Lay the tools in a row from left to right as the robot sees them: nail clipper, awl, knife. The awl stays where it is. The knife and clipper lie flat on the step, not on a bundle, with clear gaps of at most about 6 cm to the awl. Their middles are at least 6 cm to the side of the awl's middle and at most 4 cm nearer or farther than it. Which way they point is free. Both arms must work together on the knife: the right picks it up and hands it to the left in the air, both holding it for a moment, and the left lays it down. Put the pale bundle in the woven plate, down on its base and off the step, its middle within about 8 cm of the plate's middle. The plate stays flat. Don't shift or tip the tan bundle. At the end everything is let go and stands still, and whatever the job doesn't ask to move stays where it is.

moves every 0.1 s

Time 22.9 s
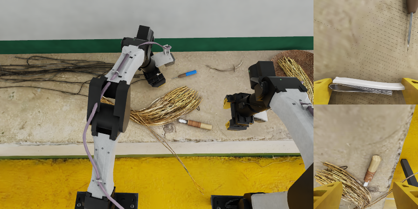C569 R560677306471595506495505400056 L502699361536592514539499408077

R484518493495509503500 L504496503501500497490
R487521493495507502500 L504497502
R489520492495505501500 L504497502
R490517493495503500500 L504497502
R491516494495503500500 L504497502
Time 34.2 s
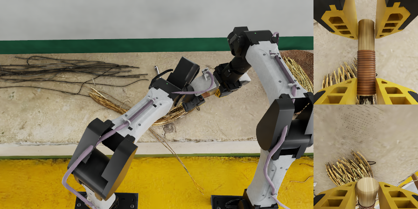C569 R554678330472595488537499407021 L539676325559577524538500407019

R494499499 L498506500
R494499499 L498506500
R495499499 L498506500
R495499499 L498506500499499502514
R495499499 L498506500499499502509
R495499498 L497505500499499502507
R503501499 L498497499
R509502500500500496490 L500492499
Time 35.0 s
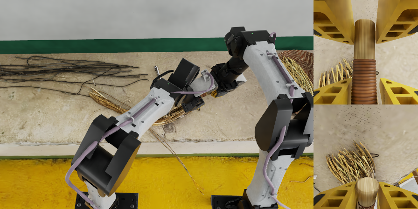C569 R550678330467594488538501407021 L539680325557579523539499408028

R510502500500500496490 L500492499
R510502501500500496490 L500492499
R509501501500500496490 L500492499
R506501500 L500492499
R504501501 L500492500
R502500501 L500494499
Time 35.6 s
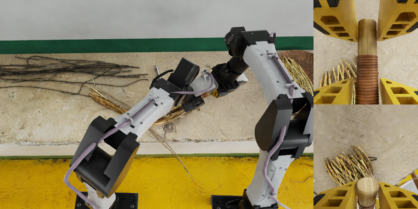C569 R551678330470595487538500408021 L539678325557579524539499408028

L500498499
hold
hold
hold
hold
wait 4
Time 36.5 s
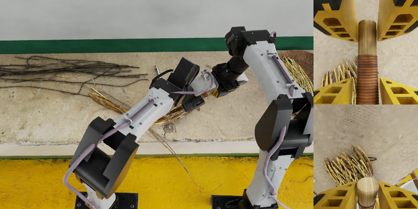C569 R551678330471595487538500408021 L539677325558578524539500408028

hold
hold
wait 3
L500500500500500500472
L500500500500500500472
L500500500500500500481
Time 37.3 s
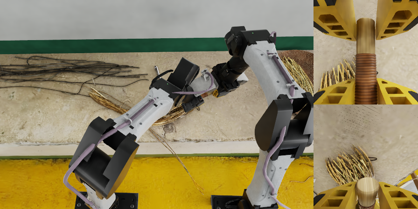C569 R551678330470595488538500408021 L539678325557578524539499408020

L500500500500500500481
L500500500500500500481
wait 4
R501501500500500500523
R500501500500500500523
R500501500500500500518
hold
hold
hold
R509492503
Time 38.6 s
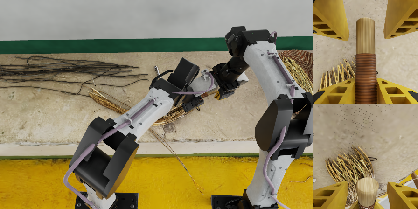C569 R552677330470595487538499408043 L539678325557578524539499408020

R517483507
R528477504503498497500
R533478499506496493500
R530481493506494491500
R531475486509492488500 L501500503500496500490
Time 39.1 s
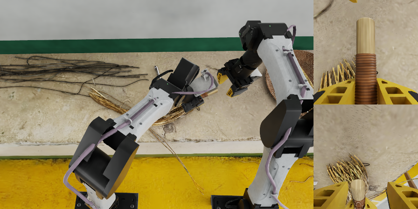C569 R562672330475596488540499408043 L539678325557578524539499408020

R533471479511490485500 L503500506500493500490
R532475478510491485500 L503501508500491500490
R535478479510490484500 L505501512500486500490
R538481477509490483500 L507502515500481500490
R535483478508491484500 L506503516500480500490
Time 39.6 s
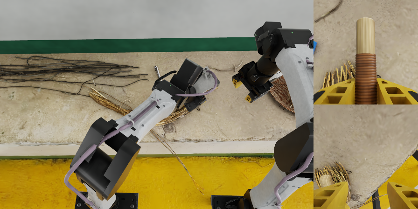C569 R574663322493600497550502413043 L540677327554578531549500413020

R537480479510490483500 L507505520499477500490
R538479479512489482500 L507507523499474500490
R531484482509491485500 L507507522499478500490
R532482481510491484500 L507506524500476500490
R534483481511490482500 L508505526500474500490
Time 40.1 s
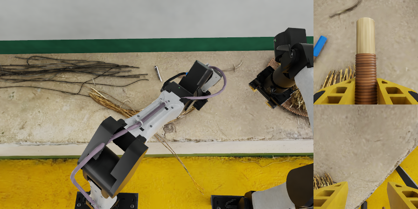C569 R586657316510599513560505420043 L542678331545579542568500427020

R528487483508492486500 L506505523501478500490
R530483482509491485500 L505507521500477500490
R533484482511490483500 L504508522500474500490
R526488483507492486500 L505507520500478500490
R528484481508491485500 L504509519500476500490
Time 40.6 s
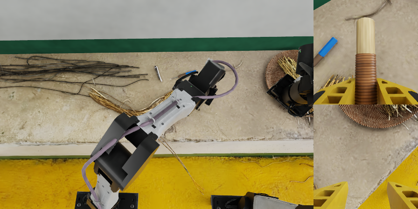C569 R597650311524592530568505427043 L545678337534579552584500445020

R531485483510489484500 L503509520501474501490
R525489483506491486500 L503508518501478501490
R512493487502493491500 L505514522501477500490
R503500494499496495500 L507517526502476500490
R502504495499498497500 L506517524502479500490
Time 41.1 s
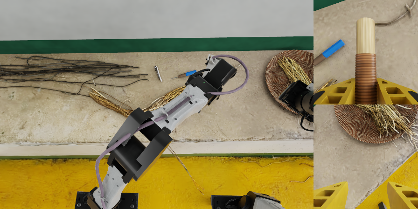C569 R603646307531587539575503434043 L548681343520579558594500466020

R502503496 L504519518501482501490
R502502496 L502517516502484501490
R502500497 L503516516503486500490
R502498498 L502517513502487501490
R501499498 L502517511501489501490
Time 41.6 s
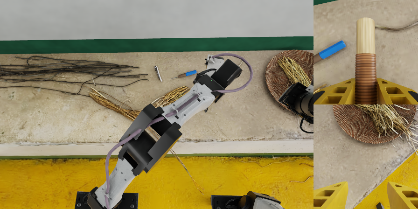C569 R604647306533586539575501434043 L549686346512579560598501480020

L502516511502490501490
L502515510502490501490
L502515509502491502490
L501515509502492502490
L501512508502493502490
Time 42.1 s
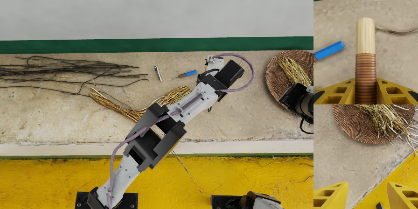C569 R604647306533586539575501434043 L550688348508579561599500486020

L499511506501494502490
L500509506502495501490
L500509505502496501490
L500509505502496502490
L500509505502496502490
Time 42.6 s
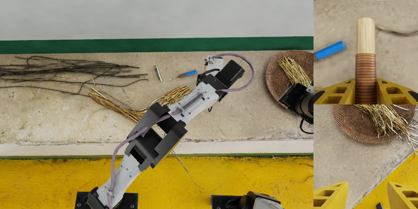C569 R604647306533586539575501434043 L550689349507579561599501488020

L500508504501497501490
L500504503
L500500502
L500498502
hold
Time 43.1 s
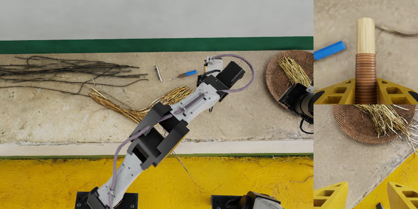C569 R604647306533586539575501434043 L550691349504578562600502491020

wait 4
L500502500
L500505500
L500509500
L499513500
L498517499
L497520497
L496522495498501502490
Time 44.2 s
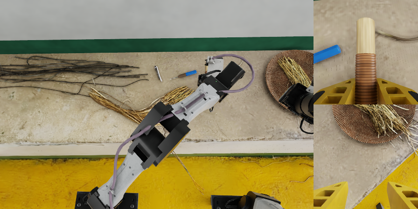C569 R604647306533586539575501434043 L552692351506576564600500491020

L494520494497500503490
L494520494497500503490
L494520494497500503490
L494518495498500503490
L494518495498500503490
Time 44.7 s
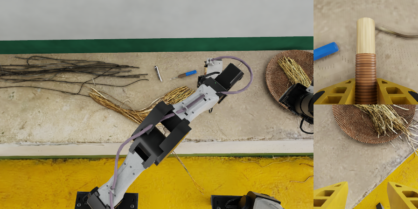C569 R604647306533586539575501434043 L552694351506577564600500491020

L494518495498500503490
L493517494497500503490
L493515494497500503490
L493514494498500503490
L494514494498500502490
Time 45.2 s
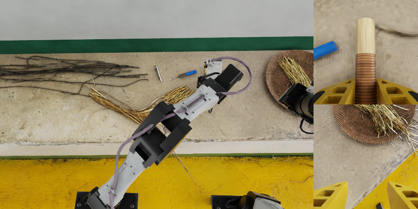C569 R604647306533586539575501434043 L551696351505577564600500491020

L493514494498500502490
L495509496
L498503498
hold
hold
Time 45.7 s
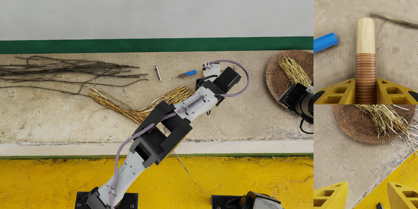C569 R604647306533586539575501434043 L550699350504578563600502491020

L499500499499500501518
L499500499499501501518
L500500499499501500514
hold
hold
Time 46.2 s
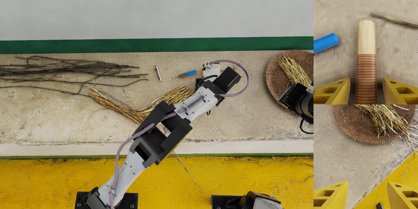C569 R604647306533586539575501434043 L550699350504577563600502492036

hold
L504481502501501498500
L508461505503501496500
L508446506503501496500
L510433508505501494500
L503429501506501494500
L494431491505501495500
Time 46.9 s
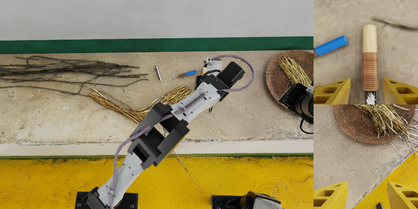C569 R604647306533586539575501434043 L548690348502580560599505491036

L485438483504501496500
L487456487503501497500
L481467488502503498500
L474472488501505499500
L469468487501507498500
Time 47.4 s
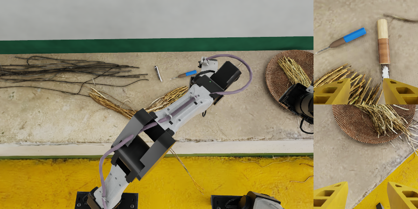C569 R604647306533586539575501434043 L539680340503581558599505488036

L478464496503506496500
L477463497504506496500
L474467494503507497500
L466468490501508498500
L476470496503506497500
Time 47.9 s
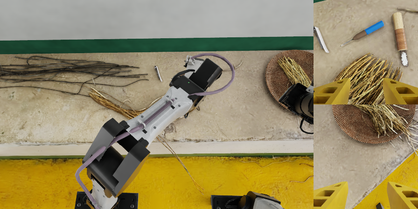C569 R604647306533586539575501434043 L526673336507582556598504482036

L477469496503507496500
L474472492502508497500
L467470490502508497500
L477471494503507497500
L477472492502508498500
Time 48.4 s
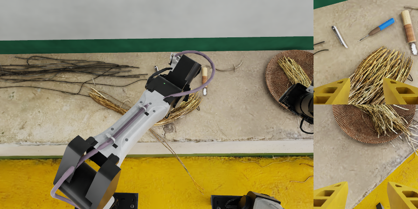C569 R604647306533586539575501434043 L515666333512583555597502475036

L473476489501509499500
L467476487501508499500
L476475492502507498500
L482477493502507498500
L485482493502507498500
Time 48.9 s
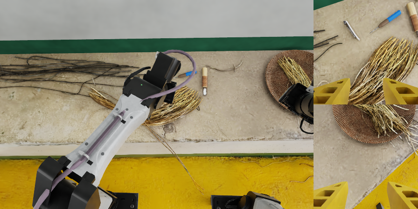C569 R604647306533586539575501434043 L505661329515584553595502470036

L484483492502506498500
L486482494502506498500
L489482495502505498500
L491484496503505498500
L492485497503504498500
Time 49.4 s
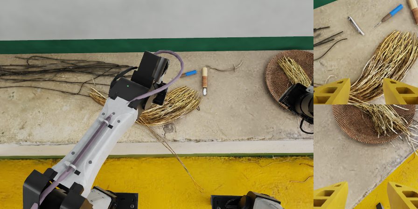C569 R604647306533586539575501434043 L498659327518585550594501465036

L492486497503503499500
L492486497503503499500
L492486497503503498500
L494487498503502498500
L497488498503502498500
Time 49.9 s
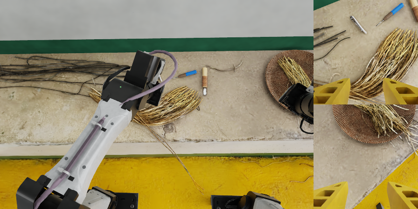C569 R604647306533586539575501434043 L496657326519585550593501463036

L499489499502502499500
L499490499502501499500
L499489501503501498500
L500488502504501498500
L500488502504501498500
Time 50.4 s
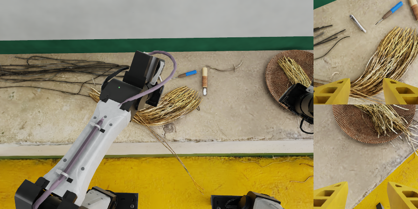C569 R604647306533586539575501434043 L495657325519585549593501463036

L500491502503501499500
L500494502
L501497502
L501497502
L501497502
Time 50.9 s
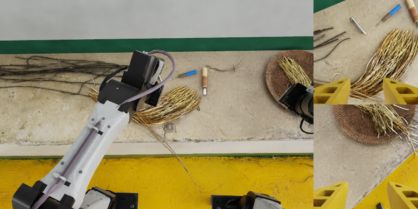C569 R604647306533586539575501434043 L495656325520584551592501462036

L500498501
L500497501
L501498501
L500498501
L500498501
L500498501
L500498501
L500498501
L500498501
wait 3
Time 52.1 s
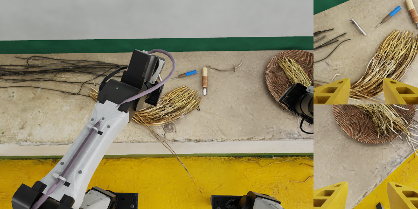C569 R604647306533586539575501434043 L495655325520583551592501462036

hold
hold
hold
hold
hold
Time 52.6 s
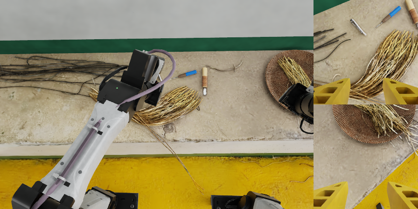C569 R604647306533586539575501434043 L495655325520583551592501462036

hold
hold
hold
hold
hold
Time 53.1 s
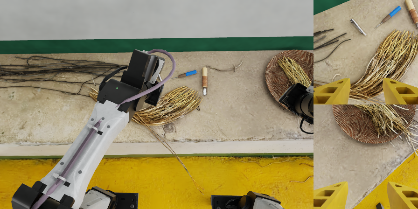C569 R604647306533586539575501434043 L495655325520583551592501462036

done
